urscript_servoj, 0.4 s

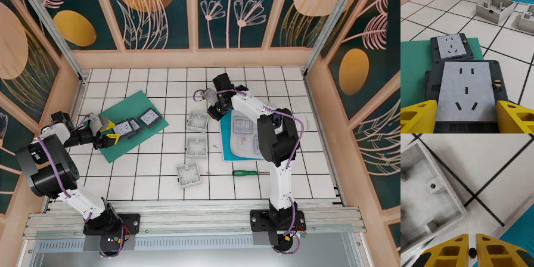R joints 25 122 94 -38 -10 -22, 450 -87 56, 30 30 -90, 73 -69 1, 6. L joints 28 100 59 -43 62 87, 337 317 107, 45 -76 -46, -87 -49 -5, 50. Camera -142 -20 933, 49 -1 -87, -2 -100 0
servoj([0.4378, 2.1322, 1.6410, -0.6703, -0.1671, -0.3850]) # right
rq_move(240) # right
servoj([0.4863, 1.7384, 1.0248, -0.7563, 1.0858, 1.5126]) # left
rq_move(117) # left

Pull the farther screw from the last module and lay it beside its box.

servoj([0.4468, 2.1808, 1.6317, -0.7074, -0.1573, -0.3789]) # right
rq_move(203) # right
servoj([0.6565, 1.7633, 1.0035, -0.8231, 1.1176, 1.6618]) # left
rq_move(133) # left
